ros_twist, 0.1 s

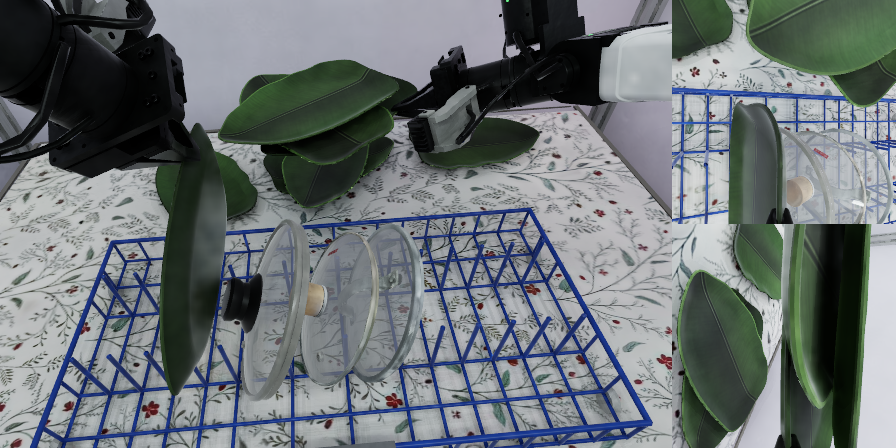R 530 -115 181, 38 83 -41, 27 33 91, 2. L 339 109 270, 45 -31 -84, 2 -93 36, 2. Camera 37 -11 486, 69 -1 -73, -6 -100 -3

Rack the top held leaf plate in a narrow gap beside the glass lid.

right_twist: {linear: {x: 0.000, y: 0.000, z: 0.000}, angular: {x: 0.00, y: 0.00, z: 0.00}}
right_gripper: {position: 0.000}
left_twist: {linear: {x: -0.006, y: 0.010, z: 0.017}, angular: {x: 0.01, y: -0.08, z: 0.00}}
left_gripper: {position: 0.000}
